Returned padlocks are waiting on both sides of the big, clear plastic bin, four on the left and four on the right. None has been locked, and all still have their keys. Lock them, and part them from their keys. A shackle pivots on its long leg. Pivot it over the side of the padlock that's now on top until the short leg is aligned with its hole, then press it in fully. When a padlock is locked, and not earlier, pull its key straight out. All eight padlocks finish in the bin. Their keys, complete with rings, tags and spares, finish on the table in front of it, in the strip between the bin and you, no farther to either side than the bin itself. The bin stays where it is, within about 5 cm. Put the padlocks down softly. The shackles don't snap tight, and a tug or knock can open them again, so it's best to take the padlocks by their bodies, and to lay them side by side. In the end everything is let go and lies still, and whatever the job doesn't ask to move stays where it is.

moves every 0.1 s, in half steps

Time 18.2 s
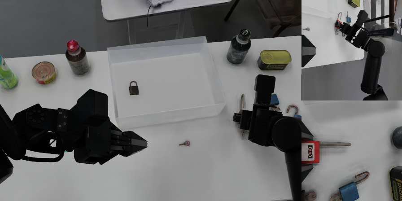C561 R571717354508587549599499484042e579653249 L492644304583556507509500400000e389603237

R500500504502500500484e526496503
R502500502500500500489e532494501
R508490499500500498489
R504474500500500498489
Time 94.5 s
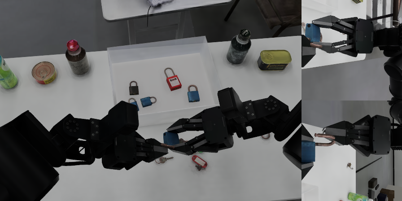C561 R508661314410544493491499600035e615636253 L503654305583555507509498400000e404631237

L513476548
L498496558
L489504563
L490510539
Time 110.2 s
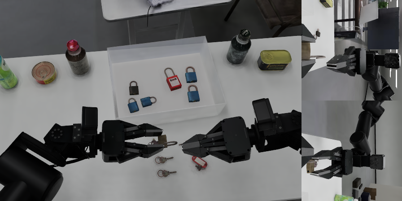C561 R514654306404527492491500600000e629621252 L502660313599514508509500400029e413643230

hold
hold
hold
hold
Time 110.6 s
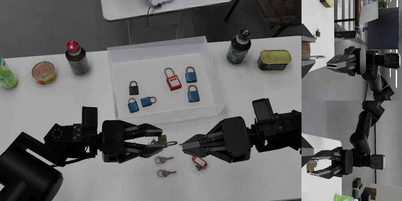C561 R514654306404527492491500600000e629621252 L502660313599514508509500400029e413643230

hold
hold
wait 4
R474510497
R450520493500502500500
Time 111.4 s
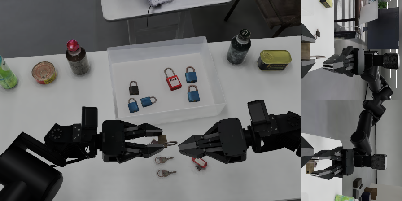C561 R513655306404528492492500600000e628622252 L502660313599514509509500400029e413643230

R454512493
R472504499
R485494525
R491488545
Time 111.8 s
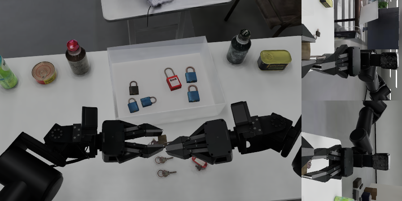C561 R506657308404527492492501600000e623626255 L502660313599514509509500400029e413642230

R496494556
R498502556
R502508538
R502508518
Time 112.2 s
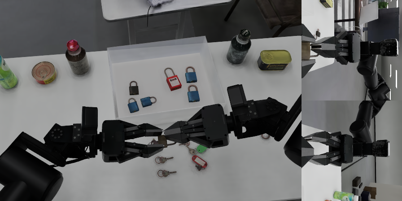C561 R505658316404527492492500600000e619628259 L502660313599514509509500400029e413642230

R507506507
R510504505
R530494501
R548484499
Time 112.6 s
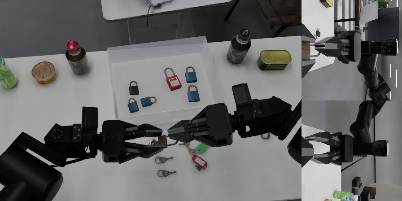C561 R509657316404527492492500600000e620627258 L502660313599514508508500400029e413642230

R539500494
R521518488
R499520488
R485518494
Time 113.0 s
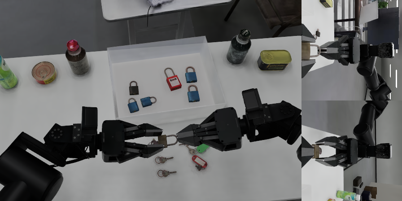C561 R512659314404527492492500600000e623626256 L502660313599514508509500400029e413642230

R480510498
R486506499
R490504499
R492502497e492510497 L504498498
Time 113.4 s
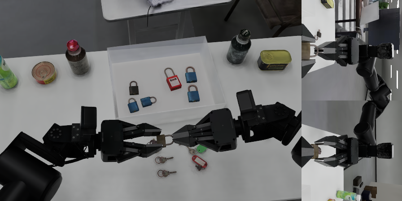C561 R510660315404527493492500600000e622627256 L501661314598515509509500400029e413642230

R504502496 L506498497
R514500498 L506496497
R528514499 L504496498
R536528504
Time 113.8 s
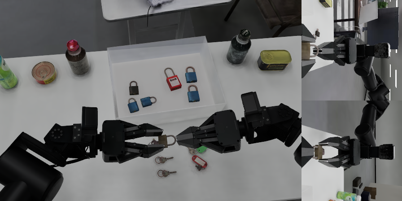C561 R512661314404527492492500600000e622628255 L502660313599514508508501400029e413643230

R526522505
R510506503
R502498502
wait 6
R504488500499500514514 L504486498499500490490
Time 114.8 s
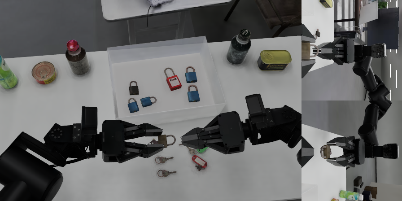C561 R515663315404525492492500600001e622629254 L502659313599513508508500400029e414643230

R506478501497498528508 L506472499500500480490
R504474500496500536515 L508458501503500470490
R502464502496502542510 L508448501502500462490
R490464499493502548521 L510444501502498458490
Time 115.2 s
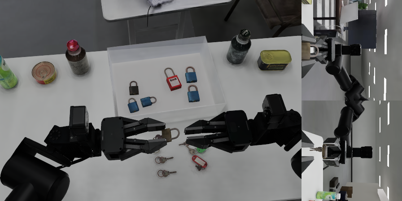C561 R516656315400502491491499600016e618633252 L503651313599493508508500400029e418646229

R478470498493502550517 L510442501502498458490
R470470497495500548510 L510442501502500458490
R470466499495500548500 L510440503503500456490
R476462499495502546500 L510446503502498460490
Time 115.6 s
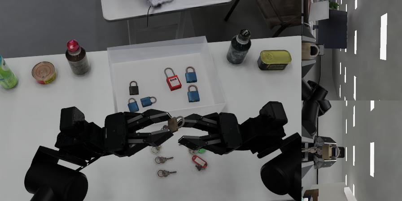C561 R512648314406466491491499600031e604644250 L505638313593463507508500400029e428651229

R480460500494502542500 L510452501502498466490
R486464500495500530500 L506464501501500474490
R486470499498500520500 L504476500502500482490
R486478500499502510494 L500490502501498492490
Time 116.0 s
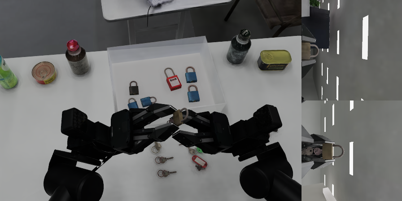C561 R508641314417445493492500600031e594649249 L507630314584446506508500400029e435654229

R480484498500500502494
R478486496500498500491
R478484498500498500493
R484490498500500502481
